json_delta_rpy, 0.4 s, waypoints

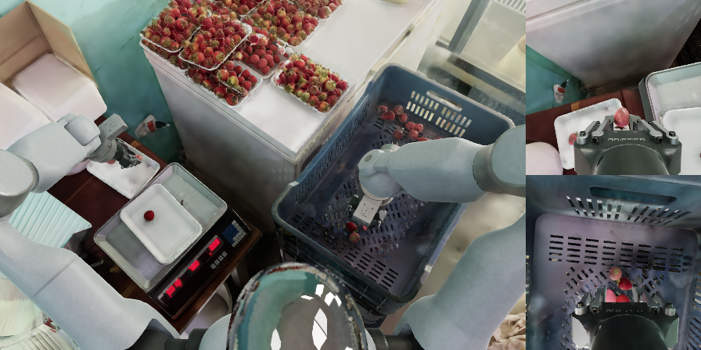R 349 -212 203, -1 0 -100, 53 85 0, 43. L 564 409 184, 32 -16 -93, -77 -62 -16, 26. Camera -30 22 1277, 44 2 -90, 0 -100 -2

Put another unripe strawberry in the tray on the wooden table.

{"right": {"grip": 0.43}, "left": {"position": {"x": 31.8, "y": 82.2, "z": -58.9}, "rotation": {"roll": 0.9, "pitch": -1.1, "yaw": 0.5}, "grip": 0.23}}
